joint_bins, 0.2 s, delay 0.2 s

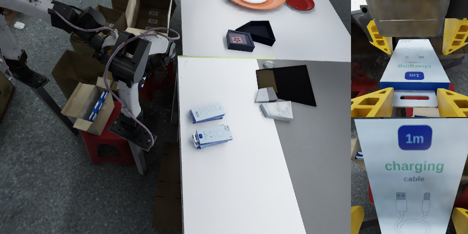R joints 2 95 61 -72 -45 -113, 224 -186 119, -22 70 -68, 95 30 0, 86. L joints -62 100 80 -29 7 8, 206 -115 179, 21 -62 -76, -95 -31 -1, 40. Camera -275 -604 865, 46 17 -87, 47 -88 7

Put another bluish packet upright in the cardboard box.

113 133 144 109 135 131 236 119 126 134 103 120 125 94
